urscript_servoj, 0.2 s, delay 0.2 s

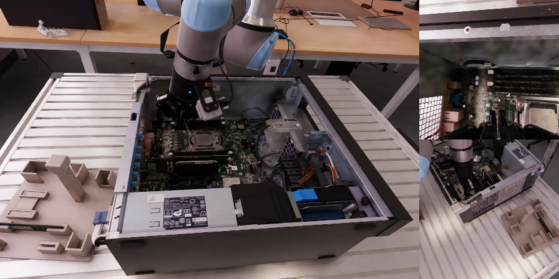R joints 58 -100 141 -129 -102 -33, 308 -102 62, -13 -17 -98, -4 99 -17, 7. Camera 756 -92 474, -68 11 -72, 9 99 7
servoj([1.0169, -1.7507, 2.4533, -2.2474, -1.7862, -0.5683])
rq_move(234)

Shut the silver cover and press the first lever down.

servoj([1.0119, -1.8594, 2.4646, -2.1036, -1.7907, -0.5644])
rq_move(254)
